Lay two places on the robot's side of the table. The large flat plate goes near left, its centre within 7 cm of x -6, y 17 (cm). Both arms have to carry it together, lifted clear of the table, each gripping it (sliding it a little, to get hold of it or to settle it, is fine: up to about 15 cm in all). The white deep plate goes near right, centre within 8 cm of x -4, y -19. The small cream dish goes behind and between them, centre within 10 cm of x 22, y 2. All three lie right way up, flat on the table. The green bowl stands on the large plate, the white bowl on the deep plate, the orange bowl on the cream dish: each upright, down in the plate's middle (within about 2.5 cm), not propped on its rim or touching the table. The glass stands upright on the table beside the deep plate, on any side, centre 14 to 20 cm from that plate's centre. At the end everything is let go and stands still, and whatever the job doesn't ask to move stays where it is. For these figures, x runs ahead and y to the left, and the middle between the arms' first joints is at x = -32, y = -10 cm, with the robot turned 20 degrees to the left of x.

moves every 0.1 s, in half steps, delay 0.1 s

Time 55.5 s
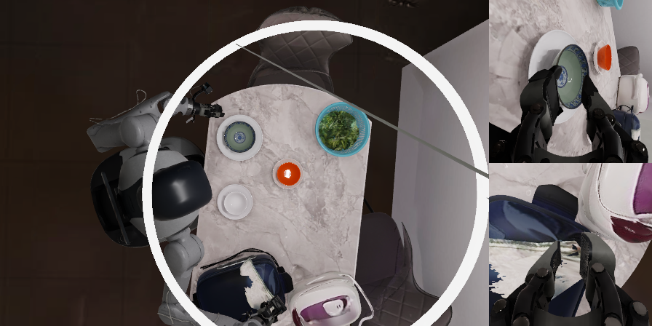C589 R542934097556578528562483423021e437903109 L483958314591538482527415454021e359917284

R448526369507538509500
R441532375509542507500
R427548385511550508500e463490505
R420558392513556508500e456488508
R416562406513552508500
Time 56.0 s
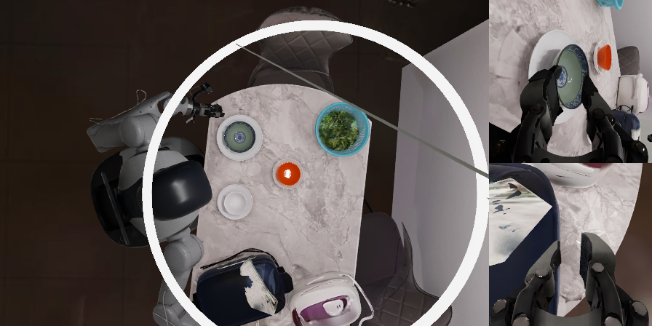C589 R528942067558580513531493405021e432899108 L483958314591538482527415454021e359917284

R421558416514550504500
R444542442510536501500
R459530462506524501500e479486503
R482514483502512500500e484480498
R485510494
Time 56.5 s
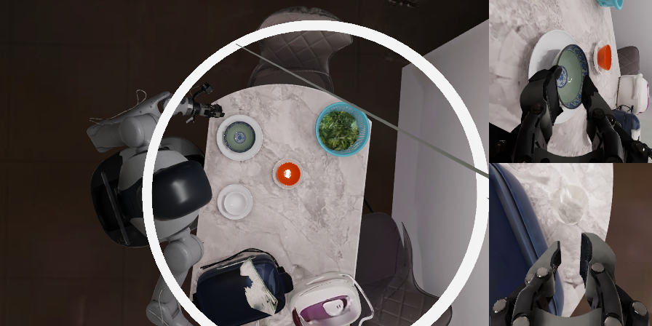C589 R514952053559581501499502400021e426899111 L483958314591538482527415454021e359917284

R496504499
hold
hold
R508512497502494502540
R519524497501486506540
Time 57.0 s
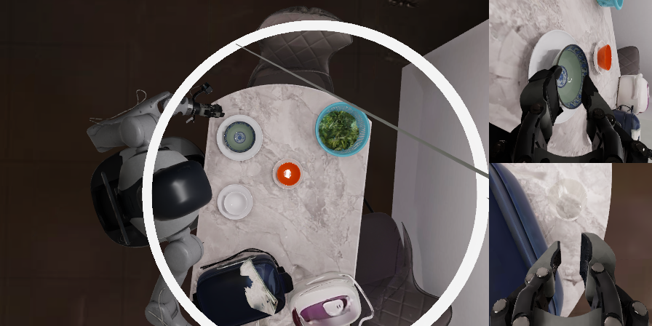C589 R513953052558581501499502400027e426898110 L483958314591538482527415454021e359917284

R535536497499482508540
R541542496499480508540e560470472
R541546498501482508528e562468474
R533550496499484510514
R528554502497490506500
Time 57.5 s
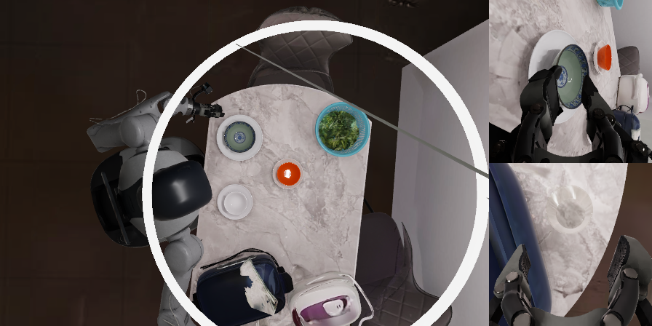C589 R521963051552585509514502401092e438894105 L483958314591538482527415454021e359917284

R527554508499496504500
R523552511
R523546509e531498496
R523542507e533494496
R520542505
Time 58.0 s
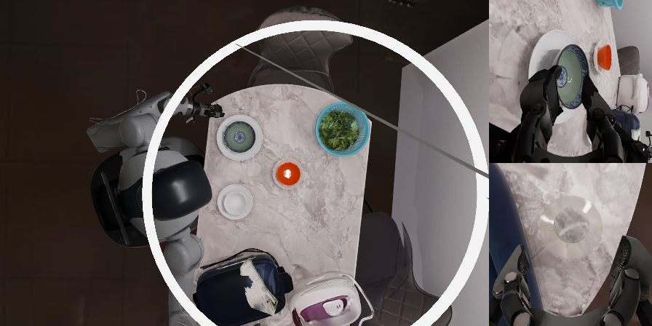C589 R527976053551586510516502401094e447895104 L483958314591538482527415454021e359917284

R520534503
R520528503
R512514502
R506504501
hold
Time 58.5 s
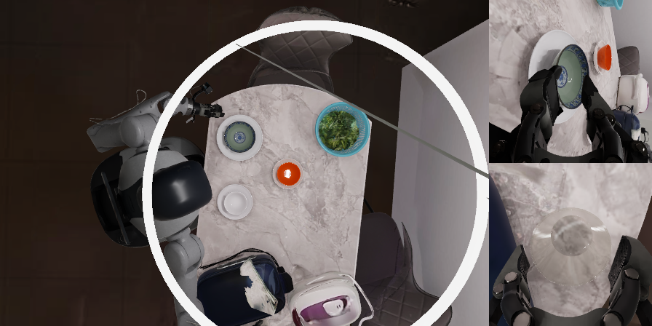C589 R530983053550586510516502401094e454896105 L483958314591538482527415454021e359917284

hold
hold
hold
R500500500500498500460
R500500500500498500460
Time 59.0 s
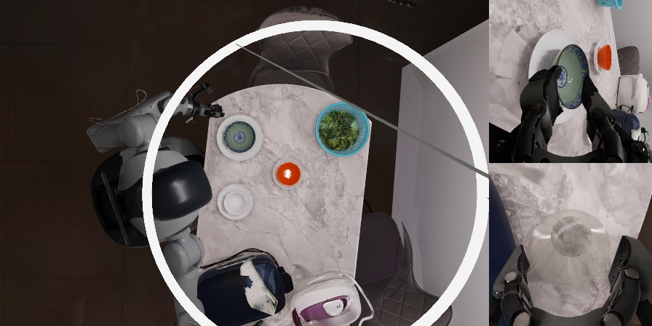C589 R530983053550586511517502401088e454896105 L483958314591538482527415454021e359917284

R500500500500500500460
R500500500500500500460
R500500500500500500460
R500500500500500500460
R500482500
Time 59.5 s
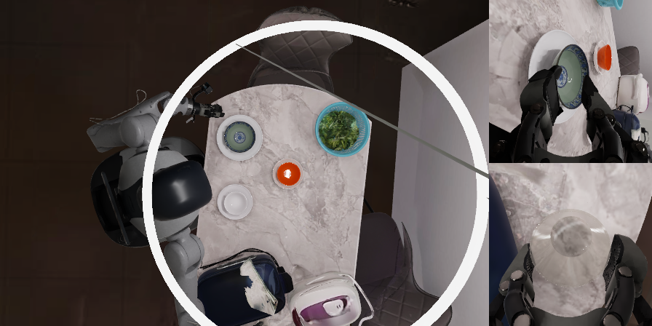C589 R531983053550586511517502402081e454896105 L483958314591538482527415454021e359917284

R502466500498500498490
R504460501
R498464502
R498480500
R500492498e499488496
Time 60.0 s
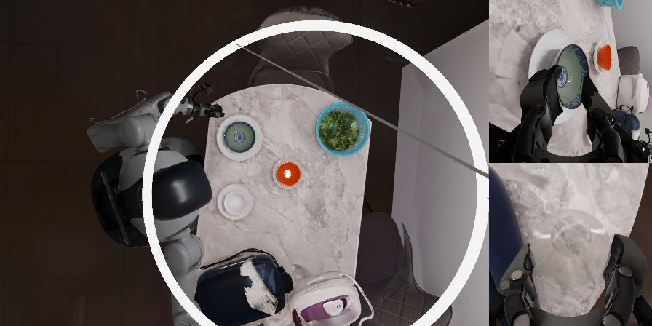C589 R531975053550586510518501402081e451894104 L483958314591538482527415454021e359917284

R498500500e501490496
hold
hold
hold
hold
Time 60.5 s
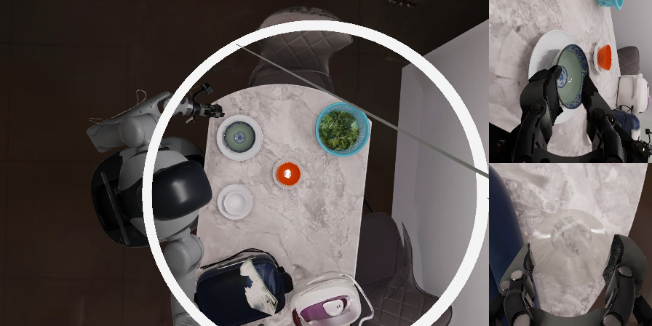C589 R530975053550586510517501402081e450892103 L483958314591538482527415454021e359917284

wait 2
R506478499500510500490
R510460497500520500490
R516426498500534500490
R517404494500548500490
R526384500501554494490
R526382502499556492490
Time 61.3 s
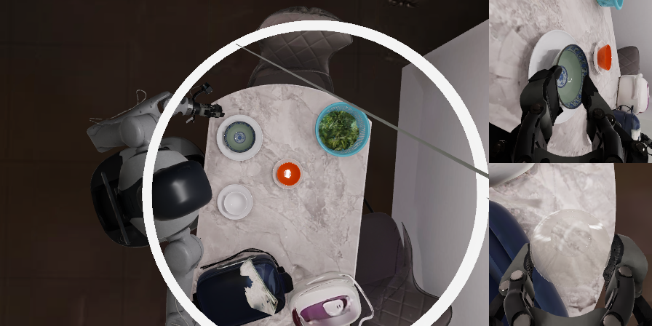C589 R534959053550586494486501401081e444891103 L483958314591538482527415454021e359917284

R528382518497548492490
R530382532497540492490e504512503
R525400566497520494490e503518505
R527414595499502492490
R516444613499482496490
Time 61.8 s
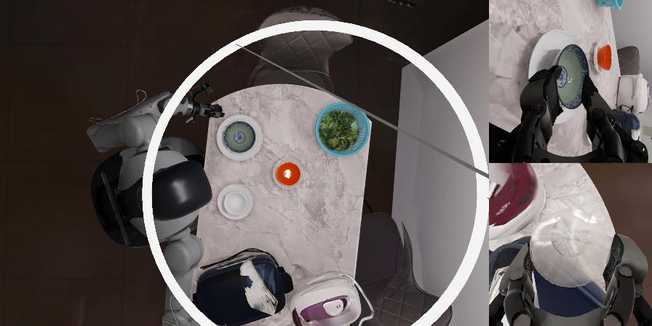C589 R541932063549583475452502412081e442892104 L483958314591538482527415454021e359917284

R507468620498470500490
R503484626500464500490
R503486626500462500490e493524509
R501488625500462500490e499524508
R504484628500462498490
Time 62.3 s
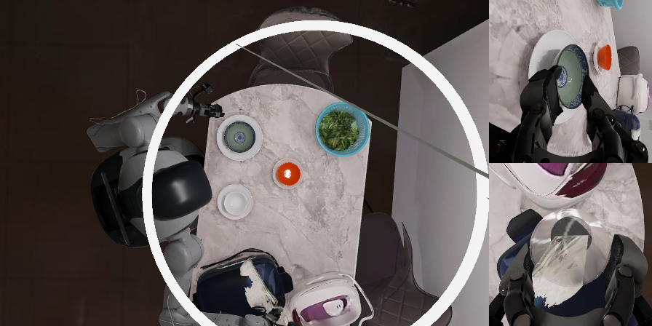C589 R543925094555583490479502402081e440894105 L483958314591538482527415454021e359917284

R500490629500462500490
R498494629498460500490
R496502631498456500490
R494506628500454500490
R485520625500452500490
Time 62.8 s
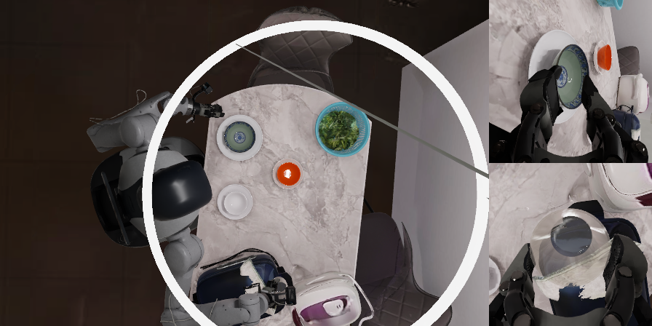C589 R543924125555583510515502401081e441896105 L483958314591538482527415454021e359917284

R479530622500450498490
R466550612500448500490
R457566603499448504490
R446586581497450506490
R441596564495452505490
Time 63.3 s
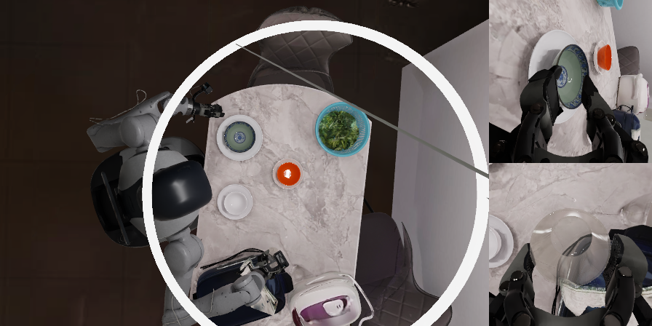C589 R537935153545583534559501419081e441895105 L483958314591538482527415454021e359917284

R435606549495456507490
R433608543495458507490
R438604538497466508490
R445600535499472506490
R457594530499484504490e499514506
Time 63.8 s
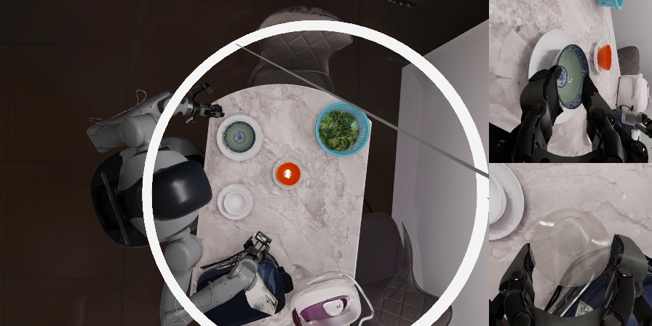C589 R524959165528585544584500446081e437894105 L483958314591538482527415454021e359917284

R468588526499496504490e503522506
R487578522502512502490
R496574518502522502490
R498552512500516502490
R497532506
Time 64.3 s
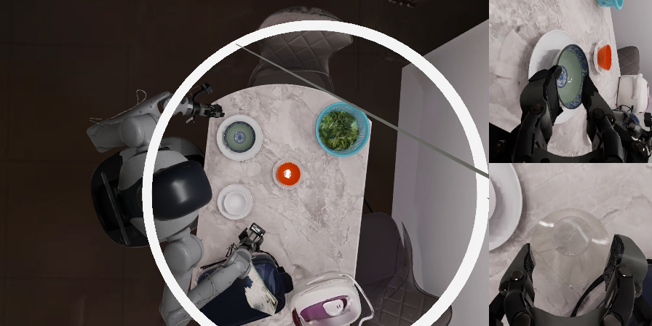C589 R519979170529586542581501442081e438898106 L483958314591538482527415454021e359917284

R502514502
R502506500
hold
hold
hold
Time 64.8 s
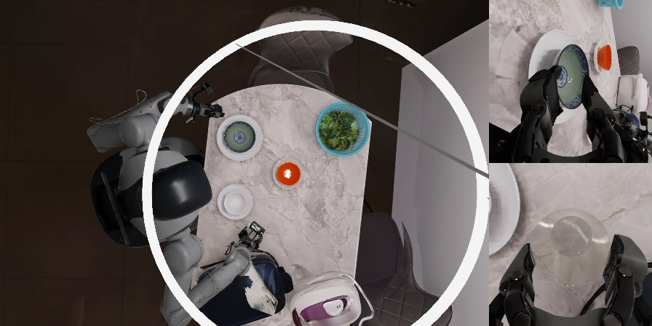C589 R519982171529586542581502441081e439899107 L483958314591538482527415454021e359917284

R500500500500500500518
R500498500500498500518
R497480495500498500515
R493462491
R488442486
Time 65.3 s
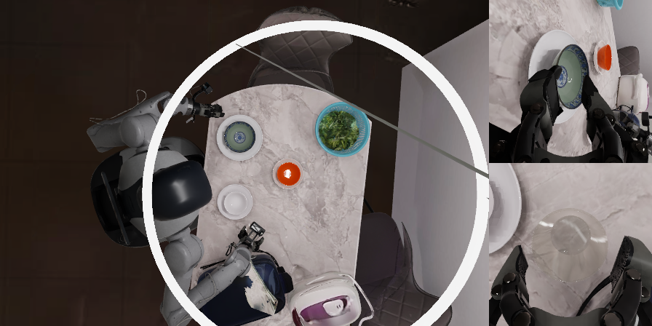C589 R519979170529586542581502442097e438898107 L483958314591538482527415454021e359917284

R484430484
R486420482
R488416482
R494430487
R497448494
